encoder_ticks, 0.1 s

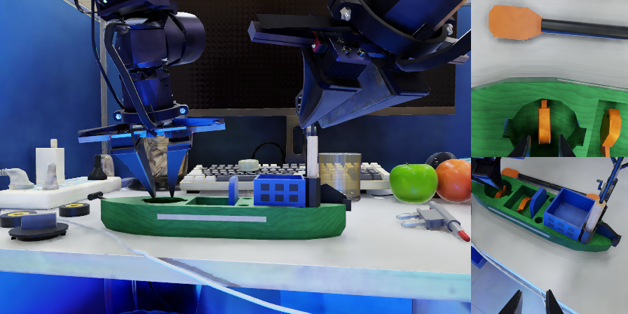R joints 55 65 35 -8 27 18, 256 -83 131, 75 30 -58, 38 -93 0, 17. L joints -32 119 97 -49 -7 -34, 414 77 55, 28 -7 -96, 7 -99 9, 20. Camera -33 -16 111, 100 0 -4, 0 -100 0
2674,2787,2446,1959,2359,2256,17,1680,3404,3150,1485,1970,1658,20

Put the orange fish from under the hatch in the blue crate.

2674,2787,2446,1959,2359,2256,16,1684,3413,3142,1506,1976,1670,20
